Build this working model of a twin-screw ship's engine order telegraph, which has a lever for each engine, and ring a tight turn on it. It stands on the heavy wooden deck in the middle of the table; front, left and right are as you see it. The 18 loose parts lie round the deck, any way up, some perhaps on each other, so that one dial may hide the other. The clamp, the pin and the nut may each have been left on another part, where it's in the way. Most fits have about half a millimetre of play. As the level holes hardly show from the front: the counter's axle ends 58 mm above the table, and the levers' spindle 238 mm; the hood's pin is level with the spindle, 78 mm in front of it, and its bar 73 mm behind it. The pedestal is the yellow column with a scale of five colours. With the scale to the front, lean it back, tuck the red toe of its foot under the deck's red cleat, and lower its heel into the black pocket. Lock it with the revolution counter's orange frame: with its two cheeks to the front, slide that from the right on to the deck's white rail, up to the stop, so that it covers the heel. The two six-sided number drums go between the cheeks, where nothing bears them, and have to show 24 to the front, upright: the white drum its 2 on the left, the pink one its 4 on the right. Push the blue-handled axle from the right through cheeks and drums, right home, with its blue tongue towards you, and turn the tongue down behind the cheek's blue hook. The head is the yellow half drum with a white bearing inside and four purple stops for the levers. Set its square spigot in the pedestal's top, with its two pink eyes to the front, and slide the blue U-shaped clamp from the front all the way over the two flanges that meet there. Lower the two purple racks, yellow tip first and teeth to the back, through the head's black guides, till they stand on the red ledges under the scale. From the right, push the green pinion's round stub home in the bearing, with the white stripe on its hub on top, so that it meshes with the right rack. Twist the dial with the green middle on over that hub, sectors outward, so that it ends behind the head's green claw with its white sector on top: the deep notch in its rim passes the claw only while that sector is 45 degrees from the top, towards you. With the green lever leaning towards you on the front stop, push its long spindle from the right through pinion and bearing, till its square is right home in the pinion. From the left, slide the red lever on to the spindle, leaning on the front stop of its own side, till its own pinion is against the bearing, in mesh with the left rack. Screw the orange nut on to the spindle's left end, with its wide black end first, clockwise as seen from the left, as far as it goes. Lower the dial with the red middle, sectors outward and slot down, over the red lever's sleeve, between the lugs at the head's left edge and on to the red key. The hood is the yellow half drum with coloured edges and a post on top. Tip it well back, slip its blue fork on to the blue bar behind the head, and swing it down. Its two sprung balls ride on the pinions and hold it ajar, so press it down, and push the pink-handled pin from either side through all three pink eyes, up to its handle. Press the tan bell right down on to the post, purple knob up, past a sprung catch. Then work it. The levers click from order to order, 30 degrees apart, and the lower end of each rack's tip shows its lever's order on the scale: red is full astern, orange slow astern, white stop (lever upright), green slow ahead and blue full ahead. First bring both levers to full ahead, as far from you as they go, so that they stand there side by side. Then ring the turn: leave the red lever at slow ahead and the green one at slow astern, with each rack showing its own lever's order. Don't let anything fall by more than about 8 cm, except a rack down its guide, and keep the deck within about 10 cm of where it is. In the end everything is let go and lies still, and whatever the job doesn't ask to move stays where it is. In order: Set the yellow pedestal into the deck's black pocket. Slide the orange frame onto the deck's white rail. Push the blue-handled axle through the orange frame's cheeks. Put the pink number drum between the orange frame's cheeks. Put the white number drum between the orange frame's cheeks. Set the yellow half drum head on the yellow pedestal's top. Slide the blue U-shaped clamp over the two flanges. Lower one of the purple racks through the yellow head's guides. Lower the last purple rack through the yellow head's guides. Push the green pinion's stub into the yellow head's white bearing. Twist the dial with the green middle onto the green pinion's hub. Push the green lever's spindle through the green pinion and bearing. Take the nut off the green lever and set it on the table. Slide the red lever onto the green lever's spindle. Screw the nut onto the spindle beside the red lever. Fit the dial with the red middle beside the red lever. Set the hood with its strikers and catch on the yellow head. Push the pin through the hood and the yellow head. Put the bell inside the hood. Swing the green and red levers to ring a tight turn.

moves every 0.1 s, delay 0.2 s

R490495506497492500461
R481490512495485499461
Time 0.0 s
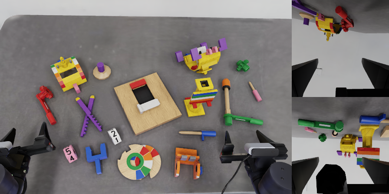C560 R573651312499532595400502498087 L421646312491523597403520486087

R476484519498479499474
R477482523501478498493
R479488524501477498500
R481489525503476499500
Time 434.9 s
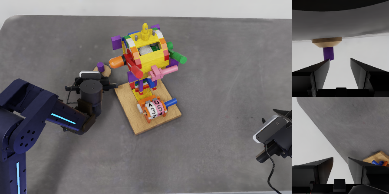C560 R577621310502558582439565455030 L455665374485529595401493487039

L522491505505507494500
L520489504505506495500
L518487503505506495500
L517485503505506496500
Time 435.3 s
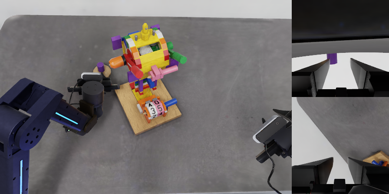C560 R577621310502558582439565455030 L457667374487529595401496488039

L516485504504506496500
L516486503504506496500
L516487503504506496500
L512488503504504497500
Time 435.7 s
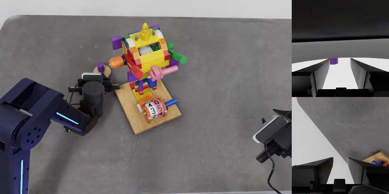C560 R577621310502558582439565455030 L457667375488528595401497489039

L507492502503502498500
L503495501
L502498500
hold
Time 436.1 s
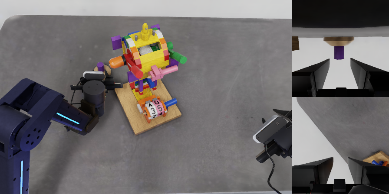C560 R577621310502558582439565455030 L460664375492526596400500492039

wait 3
L500502508
L499504517
L497507518
L496509515
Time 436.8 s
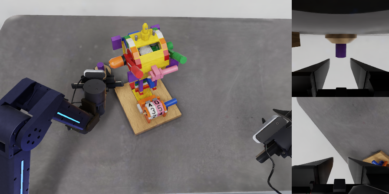C560 R577621310502558582439565455030 L461663378493524597400501493039

L497508512
L498508510
L498507505
L498506501
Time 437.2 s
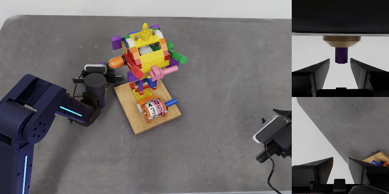C560 R577621310502558582439565455030 L461664383493524597400502492039

L498505500498501502461
L498505500498501502461
L498505500498500501475
L498505500498500501478
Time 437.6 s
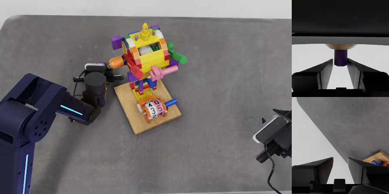C560 R577621310502558582439565455030 L461665384494524597400502493025

L498504499498500501478
L498504499499500501478
L498497499
L498489499
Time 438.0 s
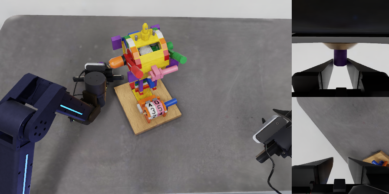C560 R577621310502558582439565455030 L461665384494524597400501493024

L499478499
L500466500
L501473500
L501487500
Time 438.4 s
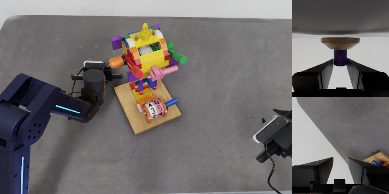C560 R577621310502558582439565455030 L460661384494527596400500493024

L501496500
L501495501
L501495501
L501494501
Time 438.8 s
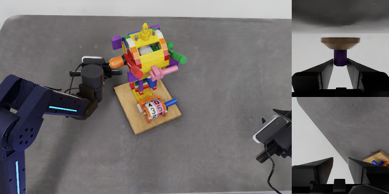C560 R577621310502558582439565455030 L460657384494527596400500494024

L501494501
L501495501
L501496501
L501497501
L501498500
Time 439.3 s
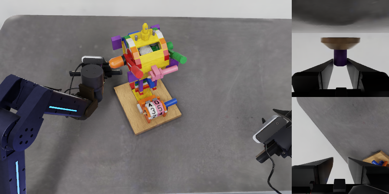C560 R577621310502558582439565455030 L460657384494526596400500494024

hold
hold
hold
hold
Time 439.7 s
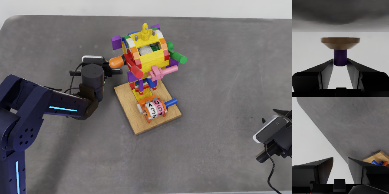C560 R577621310502558582439565455030 L460656384494525597400500493024

L493479505504501500490
L486459510508503500490
L484445513510504501490
L488445512509506502490
L496447510507508503490
L497449510506509504490
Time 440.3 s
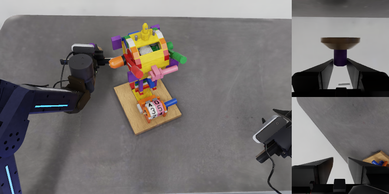C560 R577621310502558582439565455030 L456640388496515599400501496024

L503449510504511504490
L508449509503512504490
L515451506502514504490
L519453504501515505490
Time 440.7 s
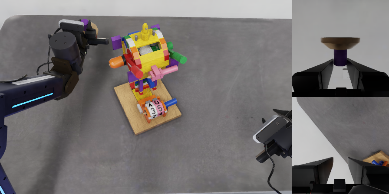C560 R577621310502558582439565455030 L455618392506505600400498506024

L525455501499517505490
L529457499498518504490
L533460494496519504490
L536464490495520504490
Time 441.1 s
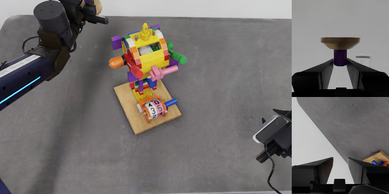C560 R577621310502558582439565455030 L462597394524502597403493524024

L539469484495521503490
L539472480495521503490
L536482478493520503490
L532488478493518503490
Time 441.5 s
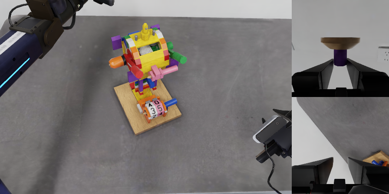C560 R577621310502558582439565455030 L475580390546504589412491546024

L525496482493514503490
L525499480493514503490
L526498475493516503490
L522500478494514503490
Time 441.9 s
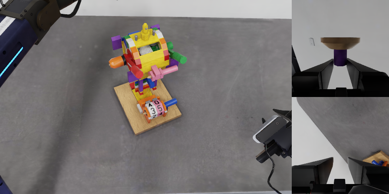C560 R577621310502558582439565455030 L485572383563510577423491564024

L521503475494514503490
L522507472493515504490
L519507476494513503490
L517508473494514502490
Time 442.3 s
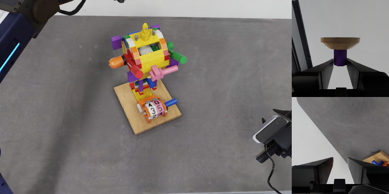C560 R577621310502558582439565455030 L493570374574516565435493576024

L515510472493513503490
L513508474494512502490
L510510478495510502490
L507512482496508501490
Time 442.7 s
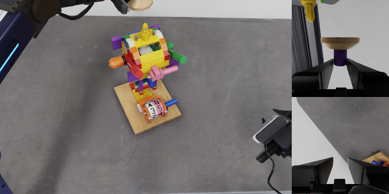C560 R577621310502558582439565455030 L499572365583522551448497585024

L507513484495507501490
L506510487496506501490
L504510491497504501490
L502510493498503500490
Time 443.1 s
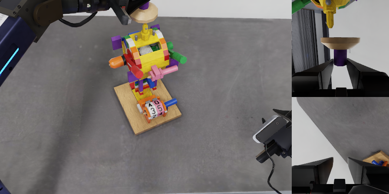C560 R577621310502558582439565455030 L502575359586525543455500589024

L502510495499503500490
L502508496
L502508496
L502507496
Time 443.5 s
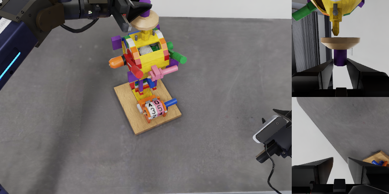C560 R577621310502558582439565455030 L502579357587527541457501590024

L502504497
L502501497
L501501497
L501501498
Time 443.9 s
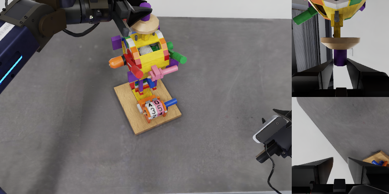C560 R577621310502558582439565455030 L503581357587527541458501591024

L501501498
L501502498
L501501499
hold
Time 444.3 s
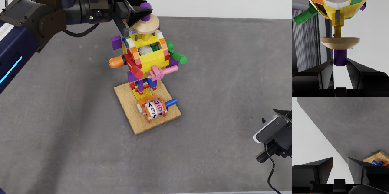C560 R577621310502558582439565455030 L503581356588526540458501591024

hold
hold
hold
L500503499500501499490
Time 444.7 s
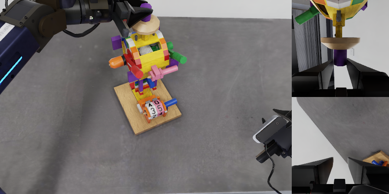C560 R577621310502558582439565455030 L503581356588526540459501591024

L500505497501502499490
L500507498501503499490
L499506499502503499490
L499506500501503499490
L499507500
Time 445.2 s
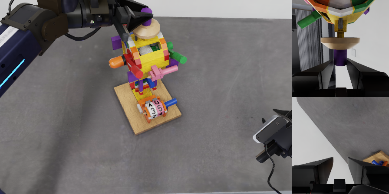C560 R577621310502558582439565455030 L503584355589526537461501592024

L500506500501498500490
L500508501500494500490
L499510502499493501490
L499512503498494501490
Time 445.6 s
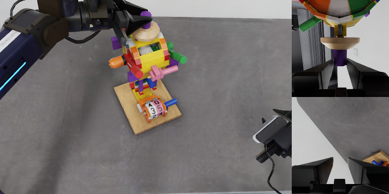C560 R577621311502558582439565455030 L503585355590524536462500593024

L499512502497497501490
L500514502496500502490
L500514501497502502490
L500512501497502501490
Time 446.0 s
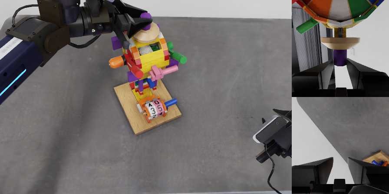C560 R577621311502558582439565455030 L503587355588524540459499591024

L499507501
L499504500
L500504500
L500505501
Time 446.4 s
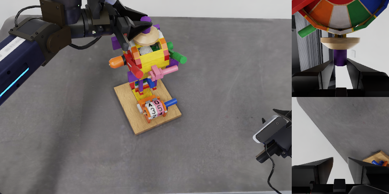C560 R577621311502558582439565455030 L503589355589525538460501592024

L500505501
L500504500
L499504500
L499504500
L500504500
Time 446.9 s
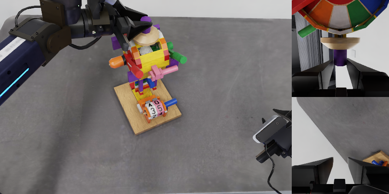C560 R577621311502558582439565455030 L503589355589525538461501592024

L500503501
L499503501
L500503500
L500502500
L500502501
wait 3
R489496509500492501500 L500499500500500500490
R478491518501485502500 L500496500501500500490
R471487522503480502500 L500497500501500500517
R470486521504479502500 L500497500501500499517
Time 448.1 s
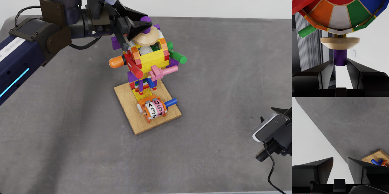C560 R575620312497558581441565452030 L503589355589525538461501592024

R470487520504478503500 L500496500502500499514
R470487520504478503500 L500489499505501498500
R470487518504479503500 L500486499505501498500
R471488517505479503500 L500486499505501498500
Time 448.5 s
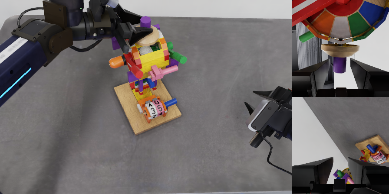C560 R564616321474555579452564440030 L503593355588528537460504592039

R471489516505479503500 L492485496505501498500
R471489515506479503500 L484485492504501498500
R472489513506479504500 L480489490
R472489512506479504500 L480494490
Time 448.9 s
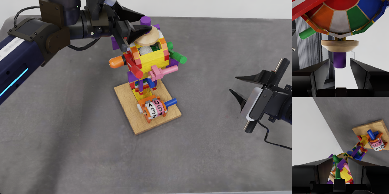C560 R554612328452549573466566433030 L501589355589526538460502592039

R473490511506480504500 L488498493
R474491511507480504500 L496500496
R475493509507480505500 L501505493507502502500
R476493508507480505500 L502508490515503504500
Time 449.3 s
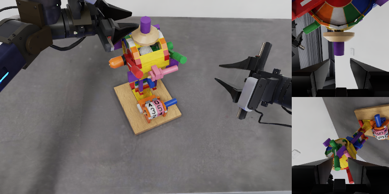C560 R544608333433541562479569431030 L495587352589524539460500592039

R477494507507480505500 L501506488520504504495
R478494506508480506500 L499503488523504503495
R479496505508480506500 L498502486523503503500
R481496504508481506500 L498502484523503503500
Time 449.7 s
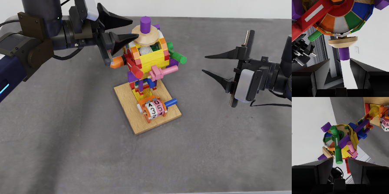C560 R536605337419532549490574434030 L495590349589523539463488592038

R482498503507481507500 L497501483523502503500
R483499503507481508500 L496502483523502503500
R490500501504488505500 L496502483523502503500
R496501499502495502500 L495503482522501503500
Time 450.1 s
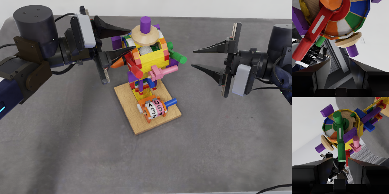C560 R528603339406519528499581441030 L493593342590515541468459585035

L495504481522501503500
R499502499 L495505481523501503500
R500503499 L497508482522501504500
R500503499 L498509484519501503500
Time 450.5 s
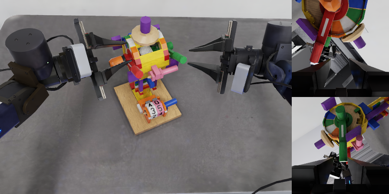C560 R526602340404515522501583444030 L491595335591507542472437572035

R500503499 L499506489514500502500
R500503500 L501505493510500502500
R500502500 L503506494507500502500
L503507495506500502500
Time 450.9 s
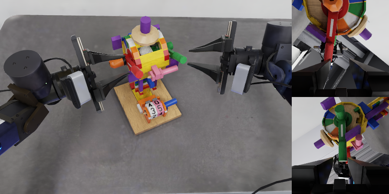C560 R526603339404515521501583444030 L491599330591502541476422558035

L503507496505500501500
L502506497505500501500
L502506497504500501500
L502506497504500502500
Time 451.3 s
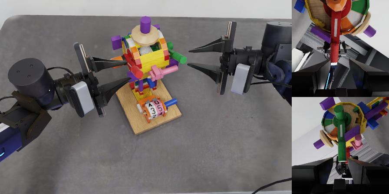C560 R526603339403515521501582443030 L492602328591501540478417552035

L502504498503500501500
L501502499
hold
hold
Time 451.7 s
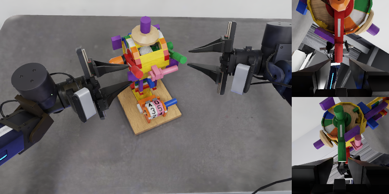C560 R526603339403515521501582443030 L492603327592501540480415548035

hold
R493501501 L507501503
R485502503 L514501506
R481502505 L517499508
R482502507 L517496509
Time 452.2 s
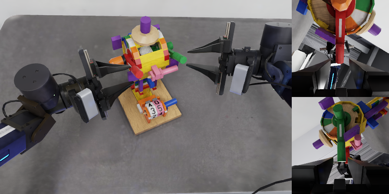C560 R525603339403515520501582443030 L494604327592501540480415549035

R482502507 L517496509
R482502507 L517497509
R488496508493503501491 L509492509494499496486
R494490510486504503491 L501486510487499493486
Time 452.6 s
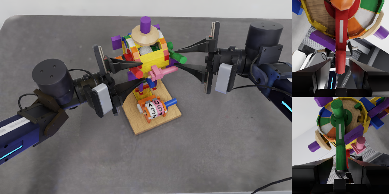C560 R517605340403515520502582443030 L501604330592501540480415549035

R496486511482505504494 L496484511481500492492
R496486511480504504500 L494485512479500492500
R496485512480504504500 L494487512479500491500
R496486513480504504500 L494488512479500491500
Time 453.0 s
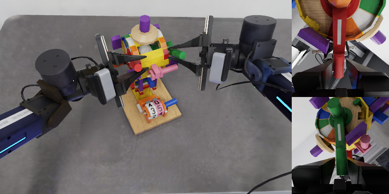C560 R514602343403516520497571430021 L502600334591501541474425561022

R495487514480505504500 L494490513479501491500
R494488515480505504500 L494490514479501491500
R494489517480505504500 L494492514479501491500
R494490518479505504500 L494492514478501491500
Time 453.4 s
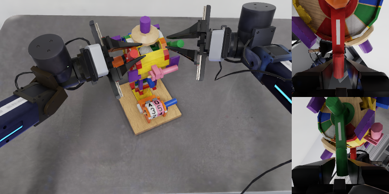C560 R512598347403516519491551415021 L500595339591501541466445576022

R493491518479505504500 L493493515479501491500
R493492519480504503500 L492493516479500491500
R493493520480505503500 L492495516479500491500
R493495521480505504500 L492496516479500491500
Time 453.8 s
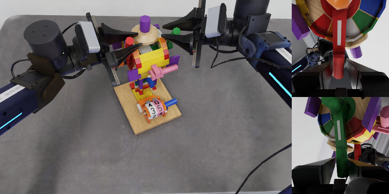C560 R510594353403516519486527405021 L497593344591501540462470587022

R493497522480505504500 L492498516479501492500
R493498523480505503500 L492499517479501492500
R493500524480506503500 L492501516479501491500
R493502523480506503500 L493502515480501491500
